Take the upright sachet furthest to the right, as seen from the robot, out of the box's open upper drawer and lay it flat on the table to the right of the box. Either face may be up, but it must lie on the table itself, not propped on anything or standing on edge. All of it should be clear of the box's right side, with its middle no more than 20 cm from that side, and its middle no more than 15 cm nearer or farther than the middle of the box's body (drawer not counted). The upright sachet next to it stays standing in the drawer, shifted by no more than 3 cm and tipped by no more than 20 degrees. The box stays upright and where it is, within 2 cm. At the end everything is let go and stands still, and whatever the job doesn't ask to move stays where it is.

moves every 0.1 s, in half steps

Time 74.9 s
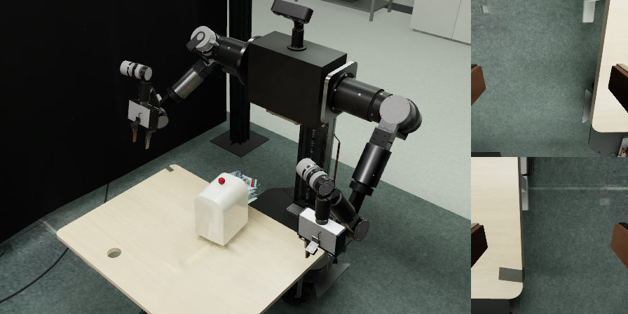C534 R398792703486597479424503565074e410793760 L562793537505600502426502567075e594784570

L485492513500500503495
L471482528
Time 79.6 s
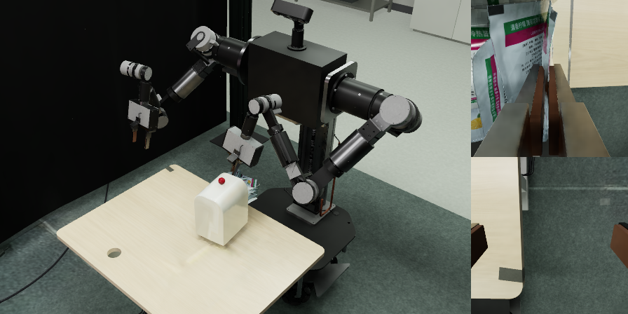C534 R398792703486597479424503565074e410793760 L494787643475597500424480562002e557774603

L512440505
L514424509
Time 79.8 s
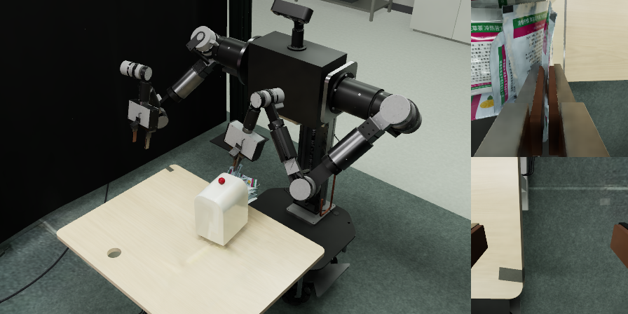C534 R398792703486597479424503565074e410793760 L496779644475597500424480562002e553769603

L506436510
L499450508
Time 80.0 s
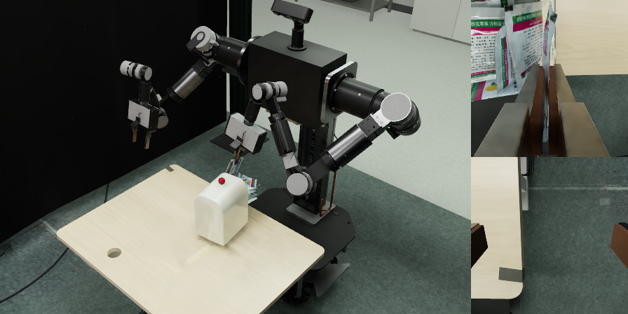C534 R398792703486597479424503565074e410793760 L496773645475597500424480562002e550762600

L497472505e486456478
L497492500e495482488
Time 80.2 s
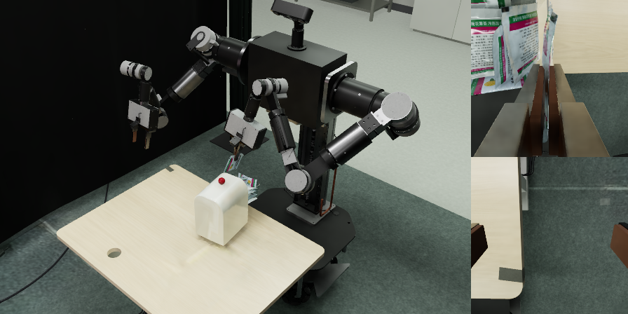C534 R398792703486597479424503565074e410793760 L496771646474597500425480562002e549758598

hold
hold
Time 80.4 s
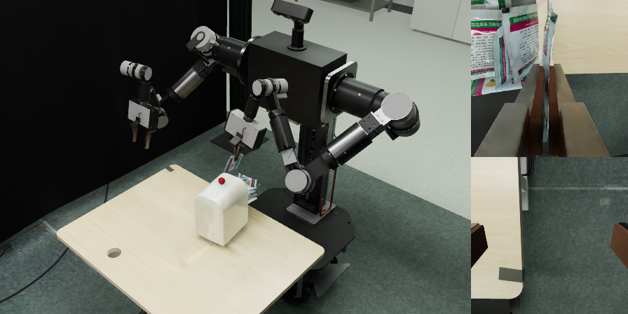C534 R398792703486597479424503565074e410793760 L496771645474597500424480562002e549758598

hold
L480500507503498503498
L461502513504498505498
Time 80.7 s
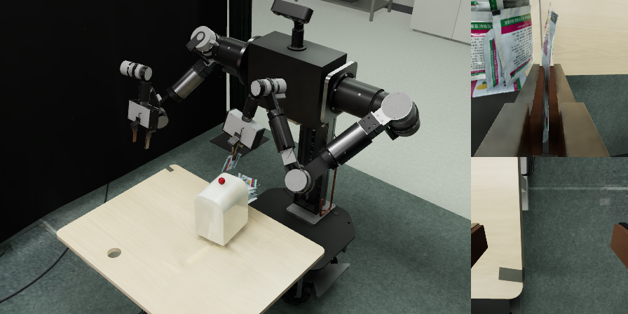C534 R398792703486597479424503565074e410793760 L493771647473596501424478561002e548758598

L433502521509500508498
L410502528512500511498
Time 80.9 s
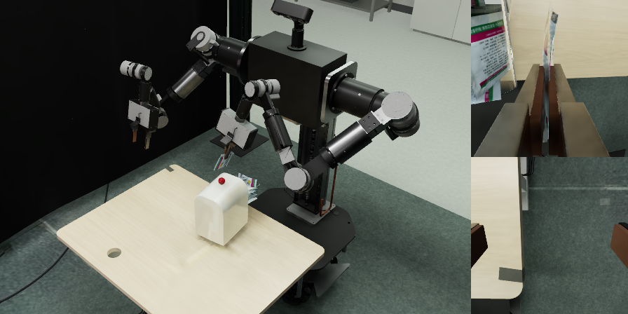C534 R398792703486597479424503565074e410793760 L484771650470595506425473560002e548755597

L402506528512498514498
L395506532512498514498
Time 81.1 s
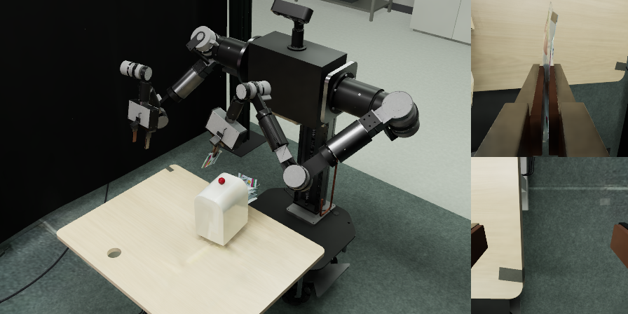C534 R398792703486597479424503565074e410793760 L473772653464593510427465558002e547752596

L395520526515498511498
L400536516514496509498
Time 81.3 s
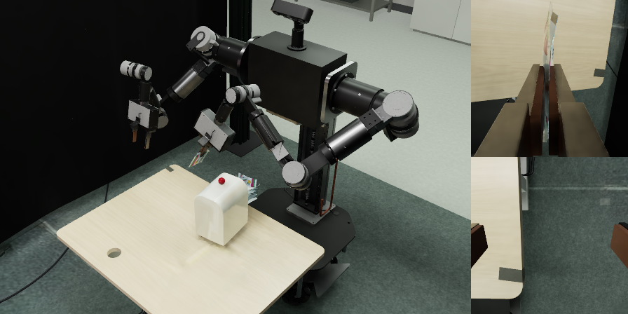C534 R398792703486597479424503565074e410793760 L464773656461591514428460556002e546749595

L412560503514494504498
L426580488511494501498
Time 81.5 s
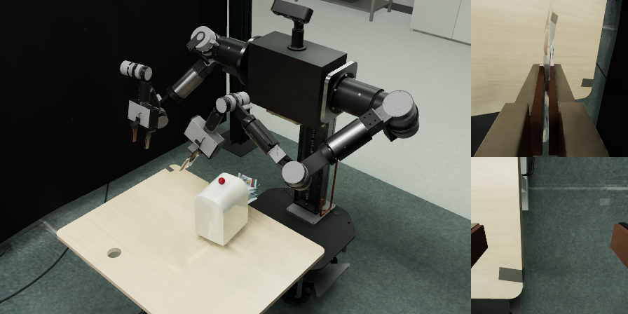C534 R398792703486597479424503565074e410793760 L452782656458589520427454552002e546750595

L445594479510494496498
L461602473509494492498
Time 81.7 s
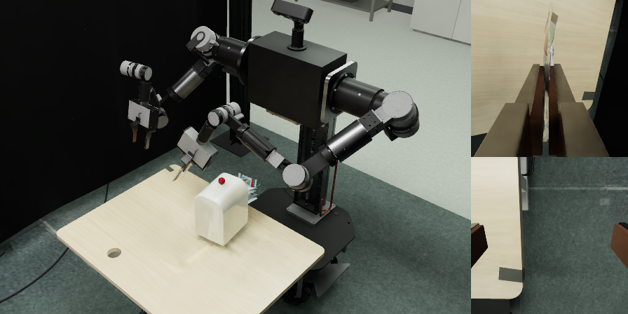C534 R398792703486597479424503565074e410793760 L447789654459588522426454549002e546752596

L468598470508496493498
L472592468509496495498
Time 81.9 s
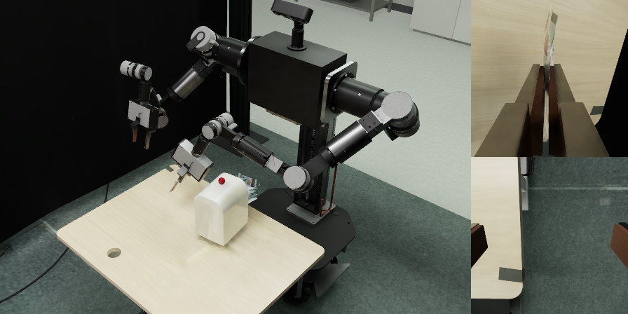C534 R398792703486597479424503565074e410793760 L443802650461589525424454546002e548756597

L481578479507496496498
L489564488
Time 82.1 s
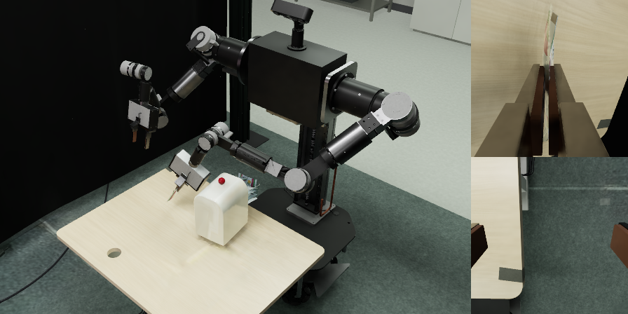C534 R398792703486597479424503565074e410793760 L441810648462589526423454544002e548758598

L496544495
L500528500
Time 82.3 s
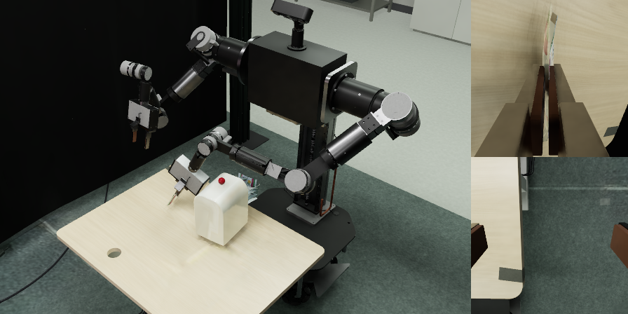C534 R398792703486597479424503565074e410793760 L440814648462589526423454544002e549759599

L500514500
L500504500
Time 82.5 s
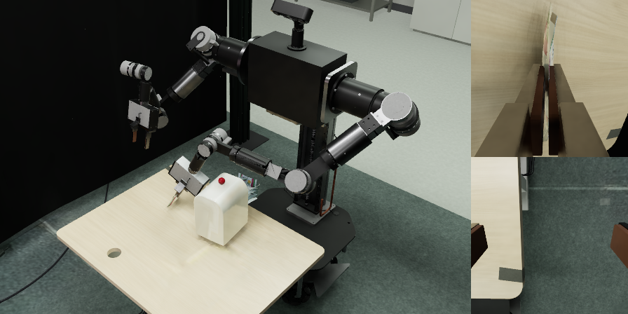C534 R398792703486597479424503565074e410793760 L440815648462589526423454544002e549760599

hold
hold
hold
